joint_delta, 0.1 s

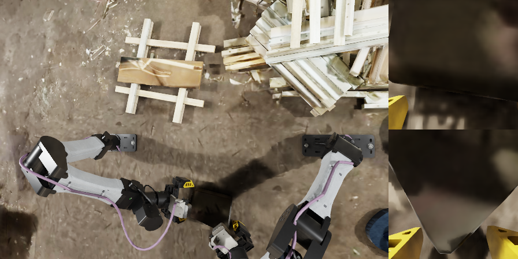R joints 144 140 113 -74 39 108, -286 -64 24, 49 41 -77, 65 -76 0, 56. L joints -131 98 41 3 -21 -25, -198 79 16, -9 -65 -76, -99 15 -1, 93. Camera 4 -199 883, 5 29 -96, 1 -96 -29

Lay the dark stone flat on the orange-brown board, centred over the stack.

R499498493506499491486 L530489497538558590499
